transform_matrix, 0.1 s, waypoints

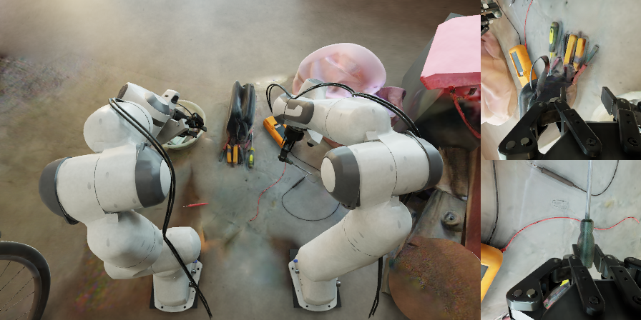R 406 -160 131, -34 21 -92, -80 45 40, 23. L 490 183 192, 9 -60 -80, -13 78 -61, 52. Camera -120 32 1117, 46 -1 -89, -1 -100 1
right matrix: -0.495 -0.800 -0.338 0.406 -0.869 0.447 0.214 -0.160 -0.020 0.399 -0.917 0.131; gripper: 0.023
left matrix: -0.987 -0.131 0.092 0.490 -0.160 0.785 -0.599 0.183 0.006 -0.606 -0.795 0.192; gripper: 0.052

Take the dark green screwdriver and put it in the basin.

right matrix: -0.590 -0.716 -0.374 0.417 -0.808 0.525 0.269 -0.139 0.003 0.461 -0.887 0.136; gripper: 0.000
left matrix: -0.990 -0.105 0.098 0.457 -0.143 0.709 -0.691 0.159 0.003 -0.698 -0.716 0.222
